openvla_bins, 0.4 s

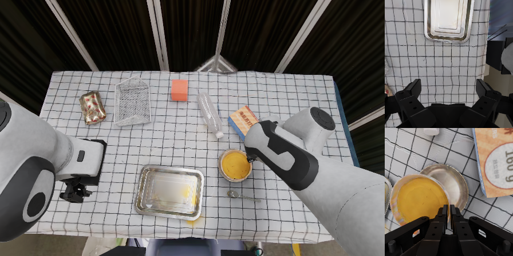R 221 114 771, -26 42 87, 90 -22 37, 5. L -268 125 553, -2 41 91, -4 91 -41, 85. Camera 855, 1 -37 -93

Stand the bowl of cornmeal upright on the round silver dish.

129 131 135 128 128 128 1 128 128 128 128 128 128 255
